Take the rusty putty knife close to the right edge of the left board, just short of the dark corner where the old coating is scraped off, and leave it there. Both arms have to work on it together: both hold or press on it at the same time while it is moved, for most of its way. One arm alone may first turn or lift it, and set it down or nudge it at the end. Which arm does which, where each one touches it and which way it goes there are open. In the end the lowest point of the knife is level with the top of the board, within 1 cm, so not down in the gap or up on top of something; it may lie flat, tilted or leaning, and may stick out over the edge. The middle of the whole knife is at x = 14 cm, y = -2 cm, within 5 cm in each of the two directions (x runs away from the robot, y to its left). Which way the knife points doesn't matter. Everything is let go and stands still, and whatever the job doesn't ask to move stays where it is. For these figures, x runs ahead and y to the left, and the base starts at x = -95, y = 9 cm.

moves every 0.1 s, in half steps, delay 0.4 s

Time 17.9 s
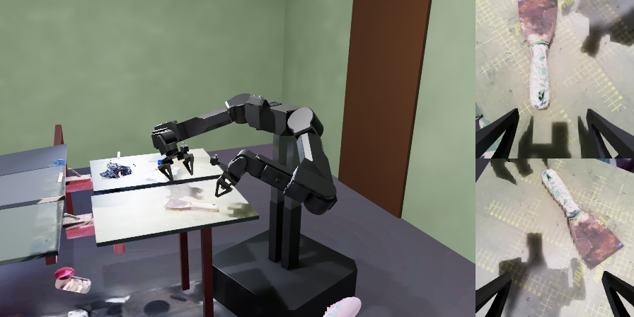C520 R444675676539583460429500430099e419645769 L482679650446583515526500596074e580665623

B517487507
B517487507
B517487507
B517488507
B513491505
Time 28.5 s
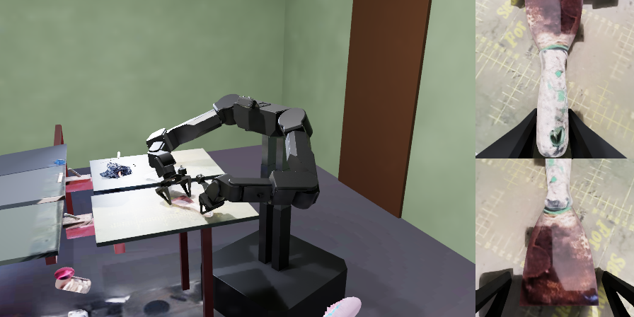C520 R443694663540583461431499428099e409652756 L469693637459583539569500572032e563655617

L497498506
L497498506
L497500506
L497500506
L497500506
R500500500500502500495 L497498506
R500500500500502500495 L497500506
R501500501500500500490 L497500506
R501498501497498500490 L499500504
R501498501497498500490 L499498504
R500496503500500500490 L499498504
R499494501500500500490 L499498504
R501494501499500499490
R501494501499500499490
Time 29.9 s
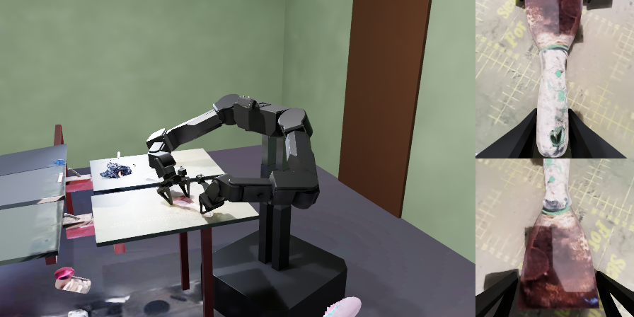C520 R443694662540583461431499428084e409653755 L469693637459583539569500573032e563655617

R501494501499498499495
R500494503500500500495
R499480504500500500495 L497484506
R497466506499498499505 L494470506
R485454510 L488462510
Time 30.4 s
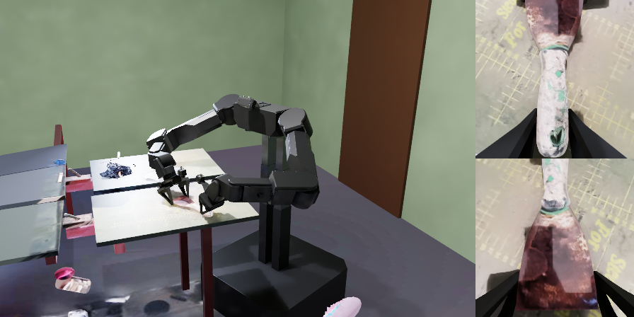C520 R442695662539583461430499429078e409653755 L469693637459583539569500572032e562655617

R476444513 L476450513
R480450509 L478456509497502506500
R492464503 L487470502497502506500
R500476500 L499482499
R501476499 L499484499
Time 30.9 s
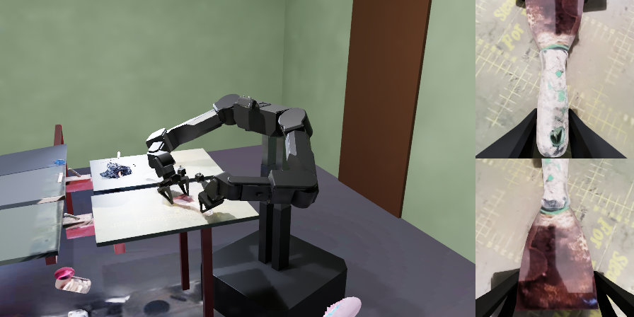C520 R442693664541583463430502428078e409652756 L468691638461583540568497573032e561654617

R501476499 L499484499
R501476499 L499484499
R501480499 L499484499
R501482499 L498486496
R501486499 L500488497
R501488499 L500490497
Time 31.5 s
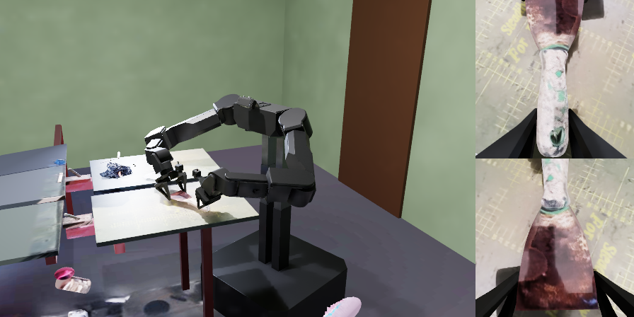C520 R440690665540583462430501429078e408650758 L466689640461583539569498572032e559652617

R501488499 L500490497
R501488499 L500490497
R501488499 L501490496
R501488499 L500492497
R503490497 L501496496
R503494497 L503498497
R503494497 L503498497
R501496499 L503498497
R501496499 L503498497
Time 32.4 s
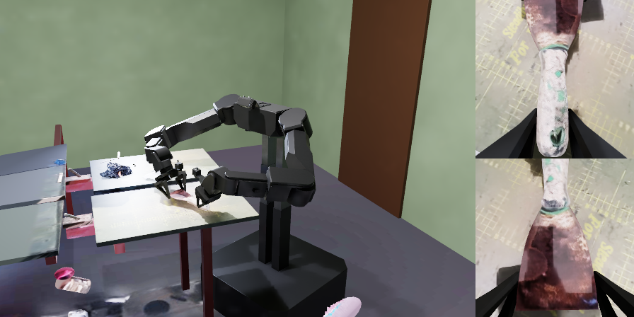C520 R439689665540583462430500428078e407649758 L465687640461583539569499572032e559652617

R501496499 L503498497
R501496499 L503498497
R501496499 L503500497
R501496499
R501496499
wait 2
R482496516500504500500 L480498512
R463494533500506500500 L460498528500504500500
R447494549499508501500 L439496541500508500500
R439500552500510503500 L429494545500510500500
R440504554501510501500 L429498545500510500500
R463510533503508500500 L455504529
R464512535504508498500 L455506529499504499500e449484507
R454512542504508498500 L448506534499506499500e441480510
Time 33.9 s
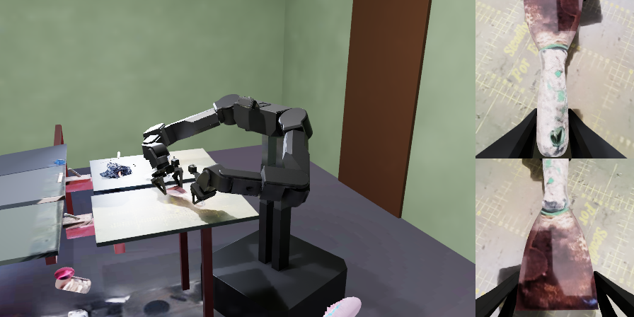C520 R434686670539583459429499430078e406647764 L459685645461583540572500570032e553652617

R442512555503510497500 L432504546497508497500
R461514535501508499500 L453506529
R464518535501508499500 L455510529500504497500
R457522542504510498500 L450516532500506497500
R443524554504512498500 L433518547498508496500
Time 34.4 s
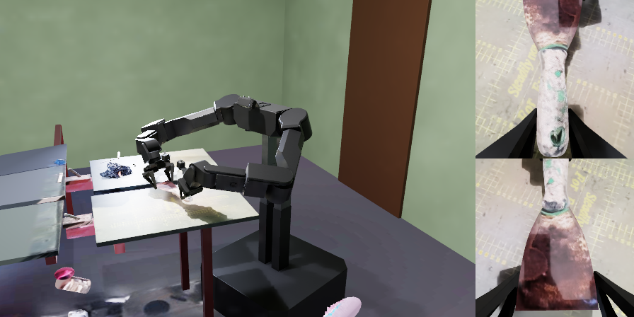C520 R423685681536583457425498434078e404645776 L447685653462582543575500566032e539651620

R463522536504508498500e505514530 L454514531498504496500
R467528529503508497500e506520522 L462518522499504499500
R470536526503508497500 L467524518
R467542532506508497500 L461526524498504496500
R474538530506508497500 L467522526
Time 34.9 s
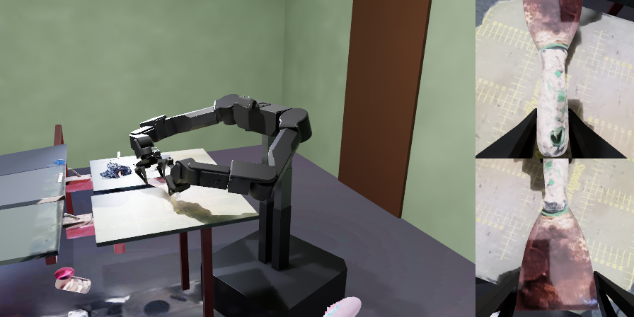C520 R412684691533583455421498438078e405643786 L435685662465582545579500561032e525650625

R477536525504508498500 L471518519
R481532520504506498500 L478514515
R485534516504506498500 L485516510499502499500
R488536513504506498500 L487518507
R492540512506504497500 L490522507
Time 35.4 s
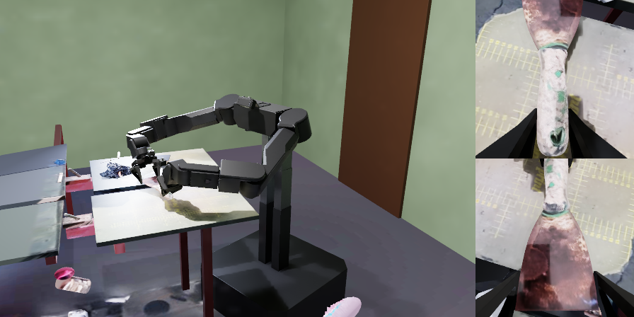C520 R406687697532582453419498441078e405644791 L427688667467582546581500558032e516651629

R492540512506504497500 L492522509
R493544513506504497500 L493524507
R496540510506504497500 L496520507
R498536511508504497500 L497516506
R499534510508504497500 L497514506
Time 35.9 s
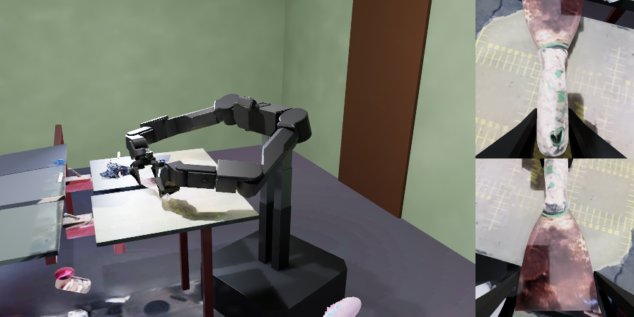C520 R404689698531582452418497442078e406645792 L425690669467582546582501557032e513651631

R499534510507502498500 L497514506
R499532510507502498500 L497514506
R499532510508504497500 L499514504
R499534510508504497500 L499514504
R499532510507502498500 L499512504
R499532510506502497500 L499510504
R499532510508504497500 L499512504
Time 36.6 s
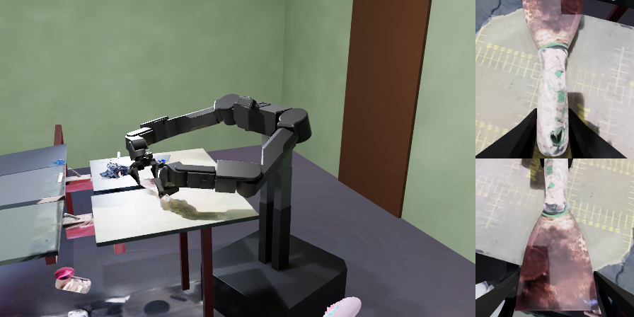C520 R403690698531582452418497442078e406646793 L424692669467583546582501557032e513651632

R499532510508504497500 L499510504
R500532508506502497500 L500510503
R500530508506502497500 L500510503
R500532508507504498500 L500510503
R499532510507504498500 L500510506
R500532508507502498500 L500510503
R500532508507502498500 L500510503
R500532508506502497500 L500508503
R500530508507502498500 L500510503
R500532508507502498500 L499508504
R499530507507502498500 L499508504
R499530507507504498500 L499508504
R499530507507502498500 L500508503
R500530508506502497500 L500508503
R500530508506502497500 L500506503
R500530508506502497500 L500506503
R500530508506502497500 L500506503
R499530507507504498500 L500506503
R499530507507502498500 L500506503
R502526507507502498500
R500524506506502497500
R500522506
R499522504
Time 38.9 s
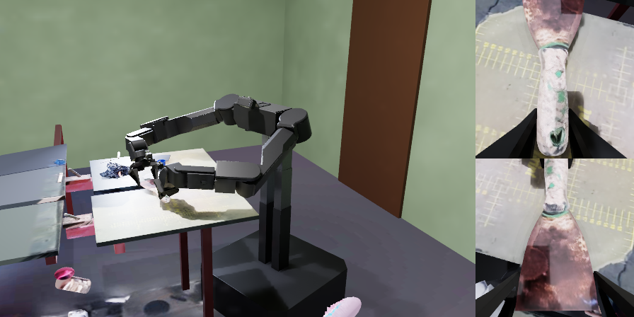C520 R403691699531582452418498443078e406646793 L424693669468583546582500557032e512651632

R502522504
R502522504
R502522504
R502522504
R503520503
R503516503
R504510501
R504508501
R504508501
R503508503501500501522 L503500500500500500540
R503508503501500501522 L503500500500500500540
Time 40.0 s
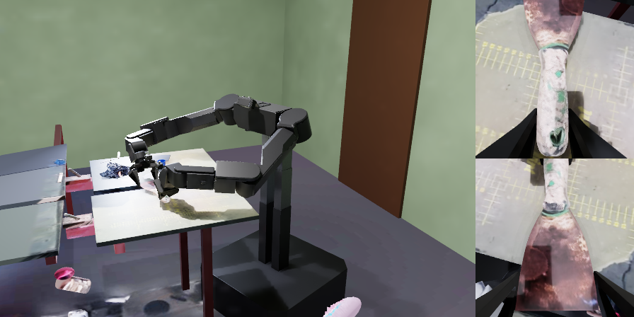C520 R403693699532582453418499443078e406647792 L424693669468583545582500557032e512652632

R500504503501500501516 L503500500500502500533
R496498502 L503500500500502500513
R494496500
R494496500
R494496500
R494496503
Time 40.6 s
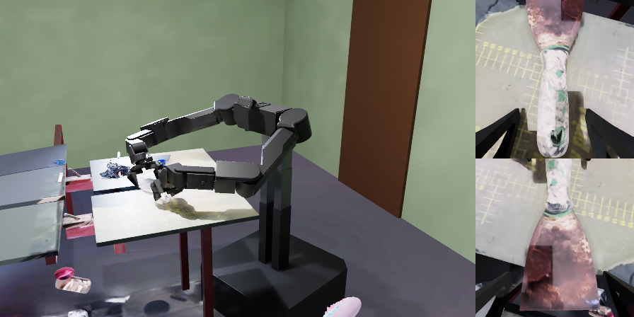C520 R404694699532582453418500443099e406648792 L424693669468583546582500558073e512652633

R494482503 L503486497
R493466504 L503470497
R493434507 L503440491
R485404508 L504414484
R475400512496502507500 L504406479495500506500
R475416518497502506500 L509422476496500504500
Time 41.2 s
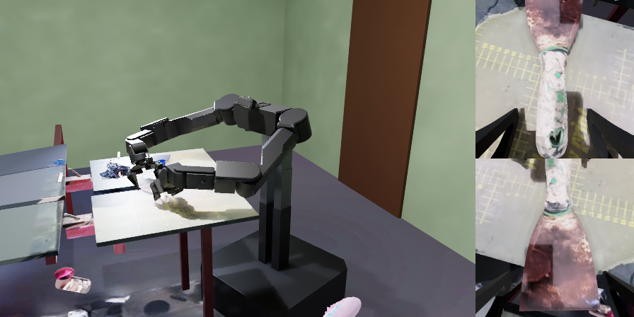C520 R404694699533583454418501443099e406647792 L424693670469583547582499558075e512651632

R485454513 L512460473
R487476507 L506482473
R492488506 L505490483
R493488504 L504490484
R492488506 L504490484
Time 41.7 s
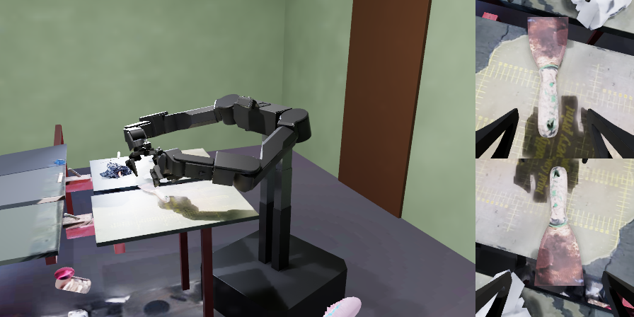C520 R403678701533582454418501443099e405639794 L425678671470582548583498556075e511644631

R493488504 L504490484
R493488504 L504490484
R492488506 L504490484
R493488504 L504492484
R492488506 L503494491
R493488504 L501498499
R492488506 L501498499
R493488504
R493488504
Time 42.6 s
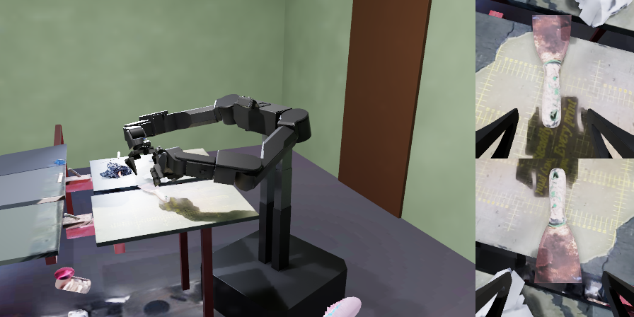C520 R403678701533582454418501443099e405638794 L425676668469582547582499557075e513643630

R493488504
R493488504
R493488504
R492488506
R494490503
R497496503
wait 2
